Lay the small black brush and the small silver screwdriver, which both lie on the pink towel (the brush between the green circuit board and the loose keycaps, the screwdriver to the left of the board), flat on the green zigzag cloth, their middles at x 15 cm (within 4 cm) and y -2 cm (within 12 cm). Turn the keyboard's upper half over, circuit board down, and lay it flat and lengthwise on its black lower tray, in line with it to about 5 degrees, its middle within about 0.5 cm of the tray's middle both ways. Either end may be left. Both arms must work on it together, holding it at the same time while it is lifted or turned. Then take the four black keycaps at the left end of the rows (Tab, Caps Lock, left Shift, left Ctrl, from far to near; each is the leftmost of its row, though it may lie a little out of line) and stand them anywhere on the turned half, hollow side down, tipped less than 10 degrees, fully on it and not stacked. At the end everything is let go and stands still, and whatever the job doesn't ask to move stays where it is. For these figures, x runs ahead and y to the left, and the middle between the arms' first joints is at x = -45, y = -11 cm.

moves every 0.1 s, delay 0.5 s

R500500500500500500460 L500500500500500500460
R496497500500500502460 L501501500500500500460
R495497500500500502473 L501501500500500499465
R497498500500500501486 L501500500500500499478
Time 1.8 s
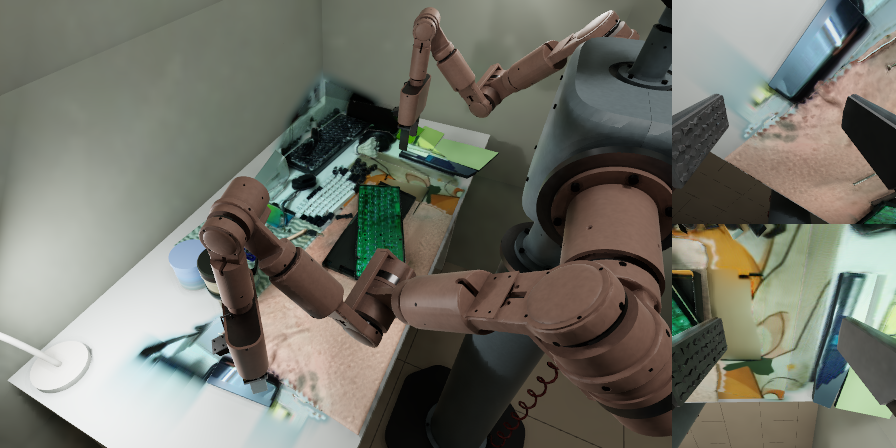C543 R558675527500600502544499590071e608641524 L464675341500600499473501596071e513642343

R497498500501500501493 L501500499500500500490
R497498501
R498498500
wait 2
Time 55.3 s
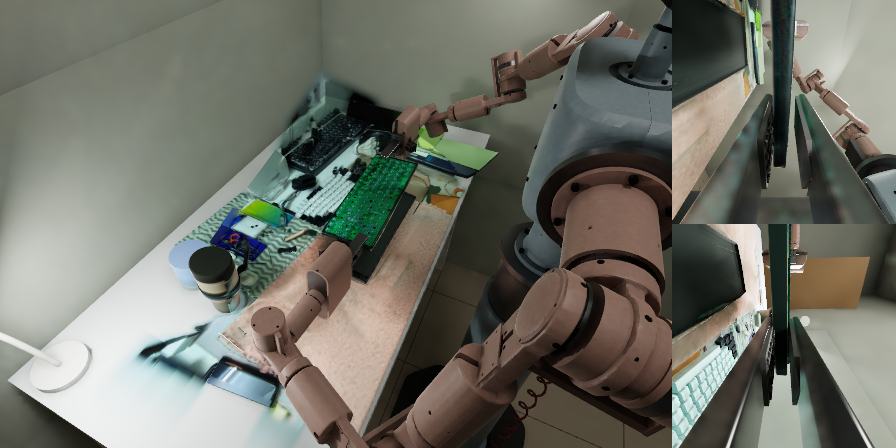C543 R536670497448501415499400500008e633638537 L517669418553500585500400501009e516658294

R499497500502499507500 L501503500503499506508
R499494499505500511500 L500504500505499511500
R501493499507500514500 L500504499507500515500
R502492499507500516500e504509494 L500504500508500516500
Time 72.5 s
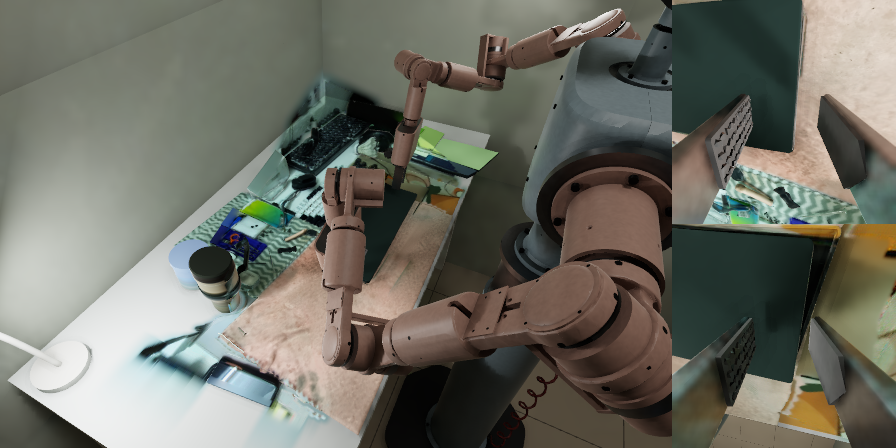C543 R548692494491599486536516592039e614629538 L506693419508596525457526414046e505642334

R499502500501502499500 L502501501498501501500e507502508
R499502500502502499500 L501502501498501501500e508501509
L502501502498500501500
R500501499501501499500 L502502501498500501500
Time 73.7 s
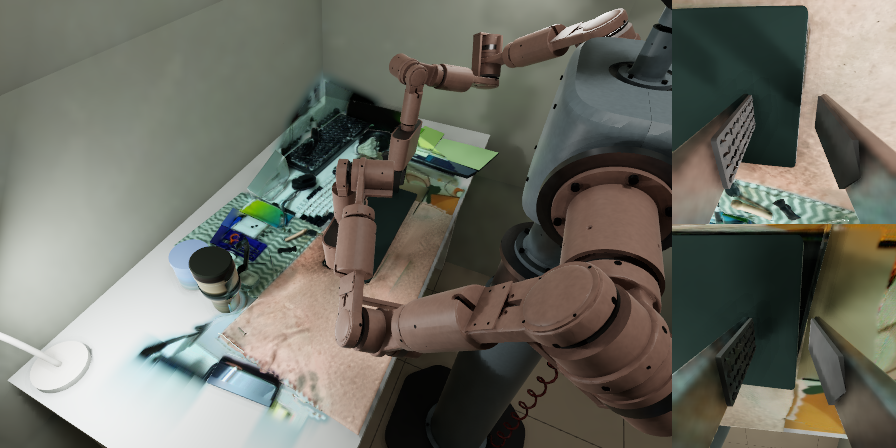C543 R547694495494600492544510590039e610627536 L509696419505598517456518412042e509642341

R500502499 L501502501
R500502499 L501502501
R500502499500500501500 L501502502499500500500
R500502499 L501502502
R500502499 L501502502
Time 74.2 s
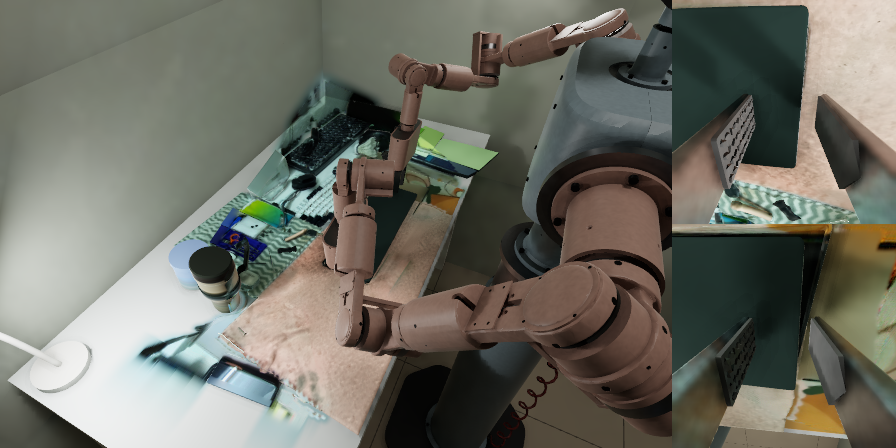C543 R547694494494600492543510590039e610627537 L509696419505598517456517412042e509642341

R500502499 L500502502
R500502499e501496503 L501502502
R501502499e501495504
R501502500 L500502500
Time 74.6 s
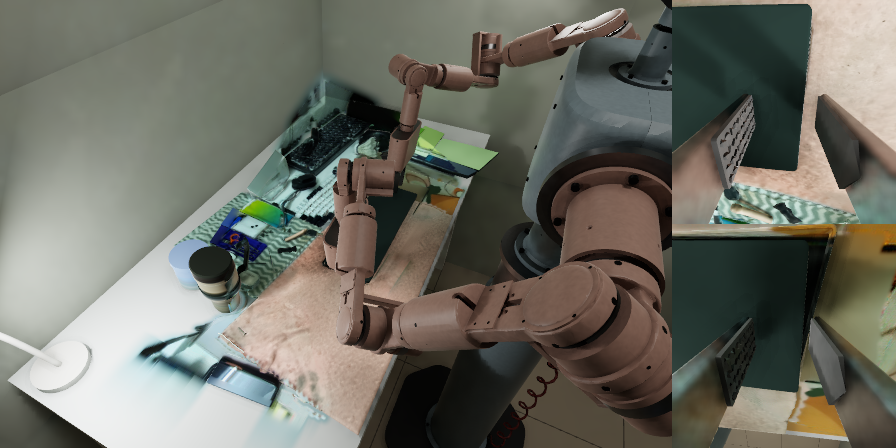C543 R546694494493599492543510590039e610627537 L509697420505599516456517412042e510642342

R500502500 L500502500e505503502
R500503500 L500503500e505503503
R500503500 L501503500
R500503500 L500503500
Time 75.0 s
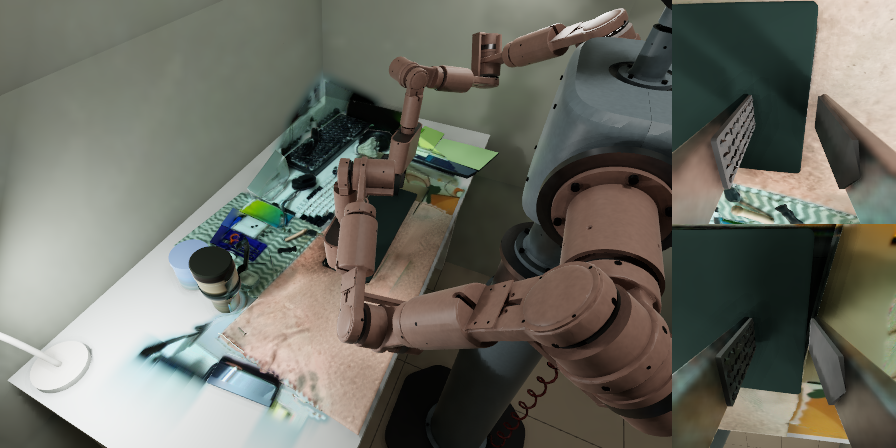C543 R547695493494599492543510590039e610626537 L509697421505599516456517412042e510642343

R500503500 L500503500
R500502500 L500503500
R500503500e501496503 L500503500
R500503500e502496504 L500503500
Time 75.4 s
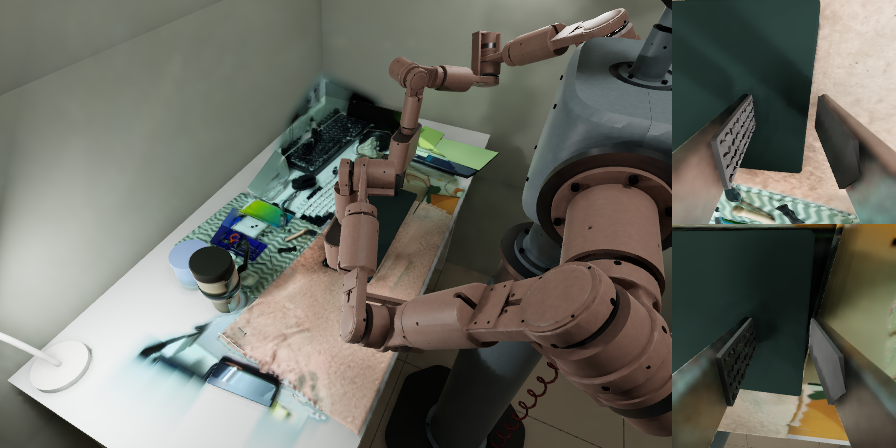C543 R547696493493599492544510589039e610626537 L509698421505599516456516412042e511642343

R501502500 L500503500
R500501500
L500500500
hold
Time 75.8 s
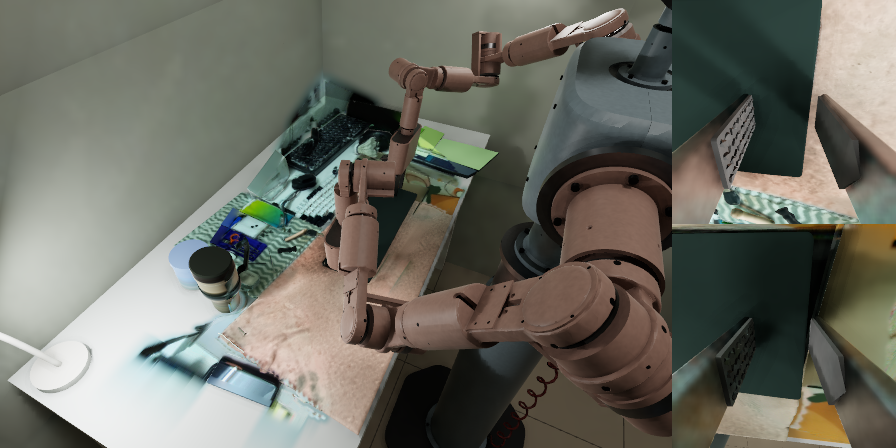C543 R547697493493599492543510590039e610626537 L509699421505599516456517412042e511643343

hold
hold
R500499500 L500501500
L500502500
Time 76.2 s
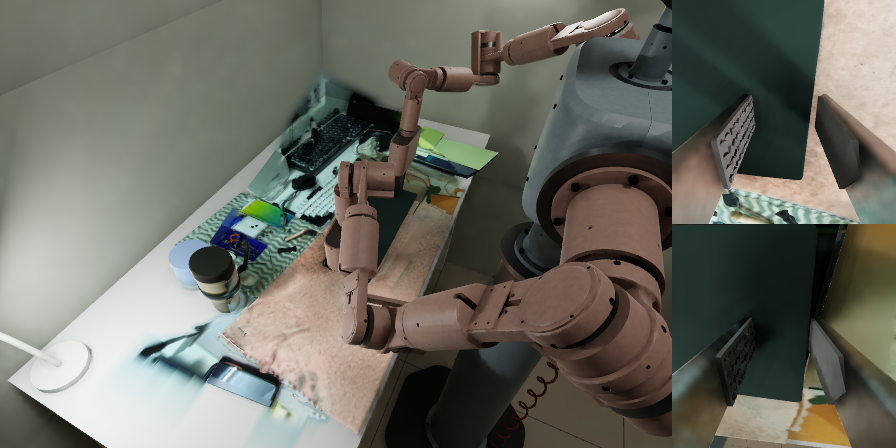C543 R547697493493599492543510590039e611625537 L509700421505599516456517412042e511643343

R500499500 L500503500
hold
L500500500
hold
L500500500
L500499499
L501498499
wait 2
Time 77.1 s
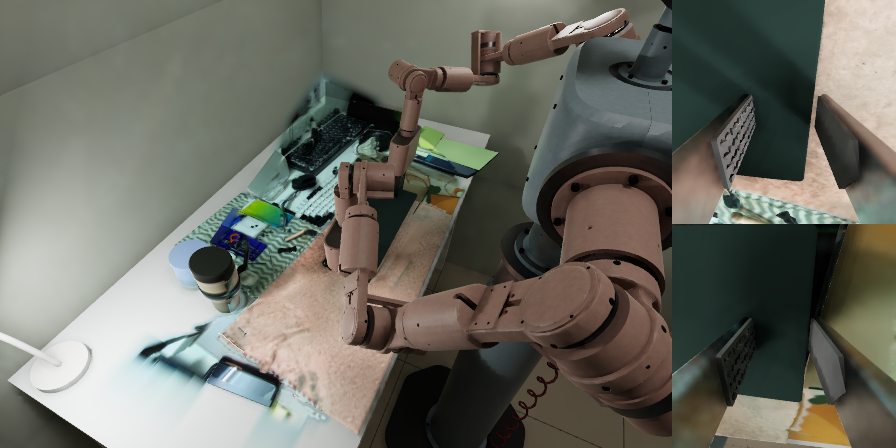C543 R547697493493599492543510590039e610625537 L509700421505599516456517412042e512643343

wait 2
L500499501
L501499502
L501499502
L501499502
hold
L501500502
L501500502
L501500502
L501499503
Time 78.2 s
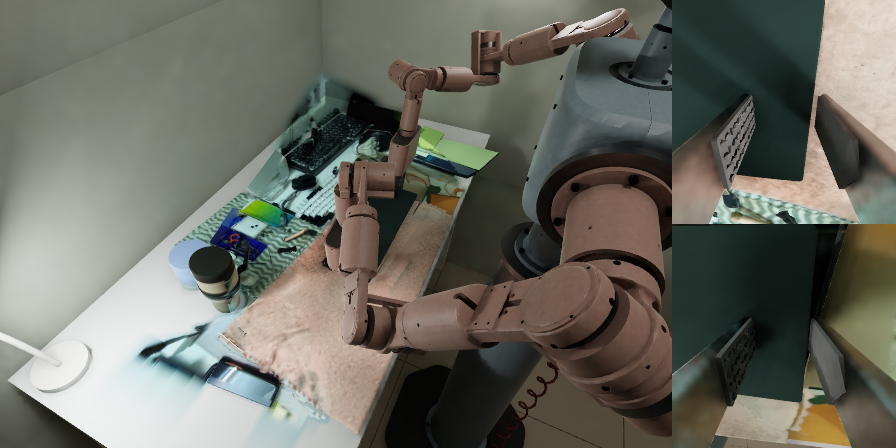C543 R547697493493599492543510590039e610625537 L509699421505599516456517412042e512643343

L501499502
L501500502
L501500503
L501500503
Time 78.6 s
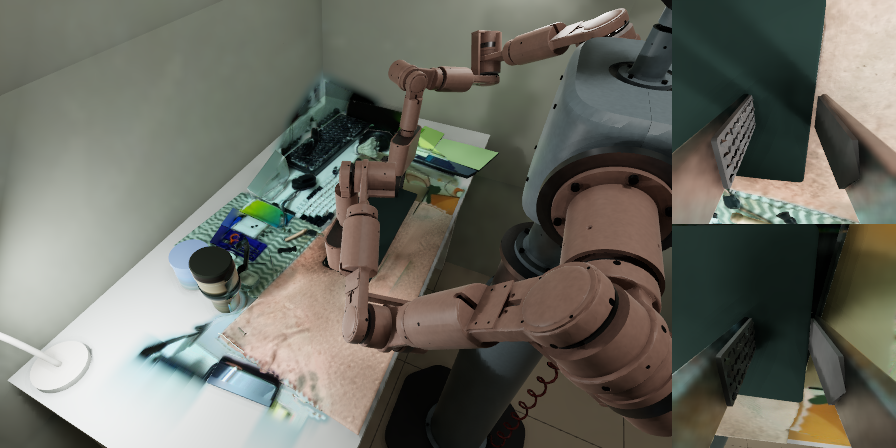C543 R547697493493599492543510590039e610625537 L510700422505599516456516412042e512643343

L500500500
hold
hold
hold
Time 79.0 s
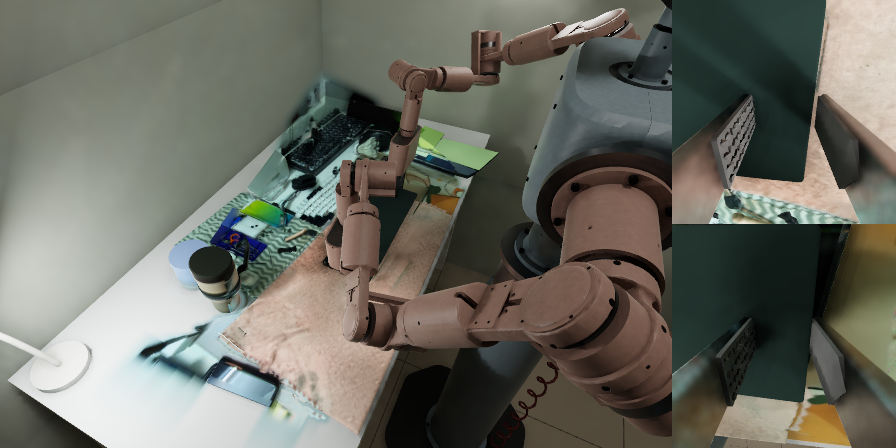C543 R547697493493599492544510589039e610625537 L510700422504599515456516412042e512642344

L500499501
L500498500
L501498501
L501499502
hold
L501499502
L502499503
L502499503
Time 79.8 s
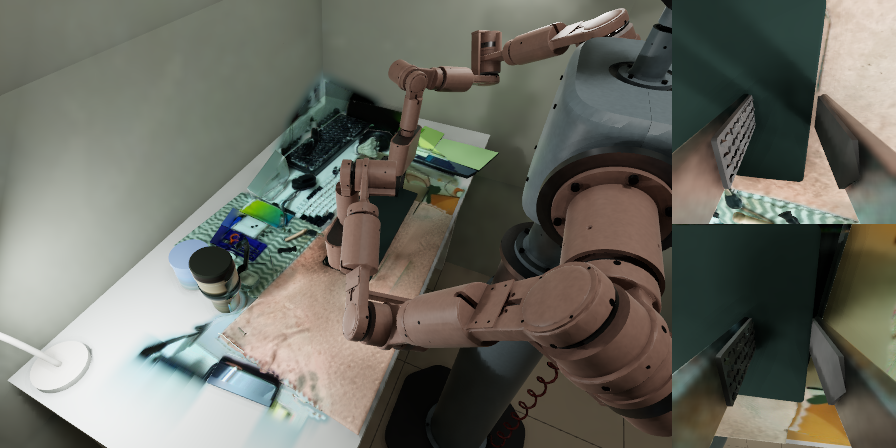C543 R547697494493599492544510589039e611625538 L510699422504599516456516412042e512642344

L501499502
hold
hold
hold
